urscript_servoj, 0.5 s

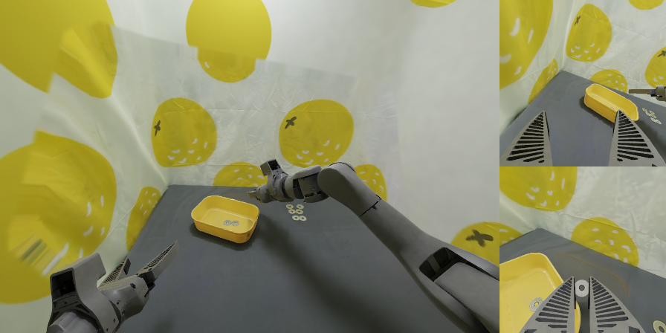R joints -37 -27 -34 -105 55 -60 -18, 539 11 115, 69 43 -58, 52 -85 0, 23. L joints 142 -18 -10 -167 -17 30 -12, 209 264 164, 93 1 -36, 13 -94 31, 119. Base. Camera -124 25 584, 88 0 -47, 0 -100 0
servoj([-0.6436, -0.4763, -0.6010, -1.8345, 0.9640, -1.0389, -0.3201]) # right
rq_move(205) # right
servoj([2.4707, -0.3187, -0.1686, -2.9207, -0.2962, 0.5287, -0.2027]) # left
rq_move(3) # left
set_base([0.000, 0.000, 0.0000])

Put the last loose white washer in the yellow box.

servoj([-0.6204, -0.3660, -0.6724, -1.8041, 0.9763, -1.0334, -0.4371]) # right
rq_move(217) # right
set_base([0.000, 0.000, 0.0006])
